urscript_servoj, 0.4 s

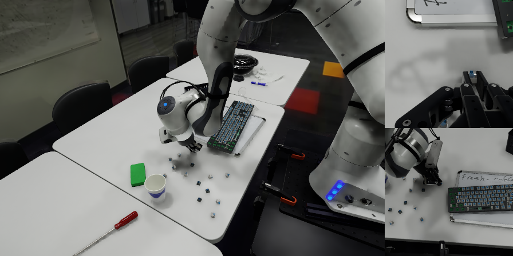R joints -2 48 1 -115 -58 148 -32, 523 -54 19, -4 -43 -90, -99 11 -1, 14. Camera 154 567 689, 41 -68 -60, -87 -50 -2
servoj([-0.0321, 0.8382, 0.0181, -2.0111, -1.0116, 2.5767, -0.5616])
rq_move(214)

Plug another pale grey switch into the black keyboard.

servoj([-0.0371, 0.8412, 0.0266, -2.0041, -1.0003, 2.5483, -0.5718])
rq_move(255)
